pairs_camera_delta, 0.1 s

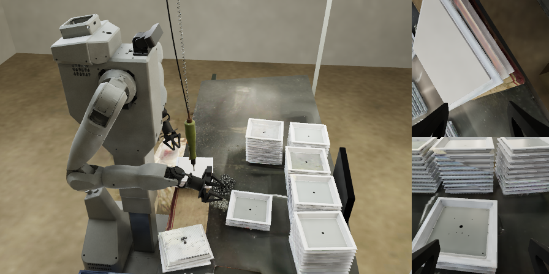R 65 242 1665, 94 33 13, -9 57 -81, 89. L -164 57 2066, 43 90 4, -51 21 83, 59. Camera 1349, 0 -83 -56

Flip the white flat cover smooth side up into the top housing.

done
